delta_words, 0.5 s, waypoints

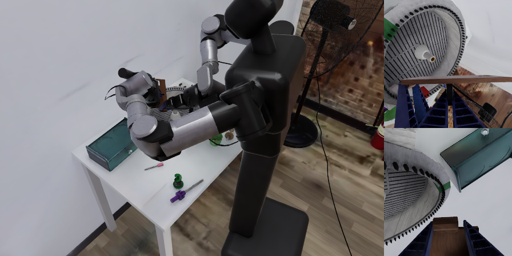R -122 860 1008, -71 67 22, -65 -49 -59, 44. L -139 796 1037, 19 67 72, -11 -71 69, 8. Camera 1044, 0 70 72, 100 -1 0

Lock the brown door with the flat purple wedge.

R right 29 up 27 near 9 tipaway 0 L tipleft 1 close 8
